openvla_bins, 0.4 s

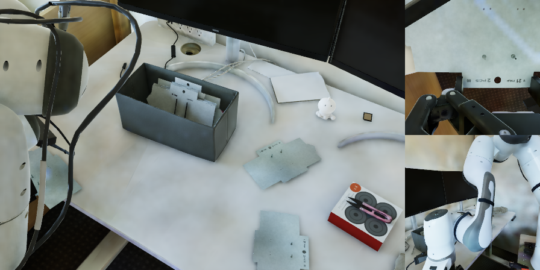R -439 132 1106, -1 67 74, 68 55 -49, 79. Camera 915, 0 -67 -74

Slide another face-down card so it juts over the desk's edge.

128 128 128 128 129 128 255
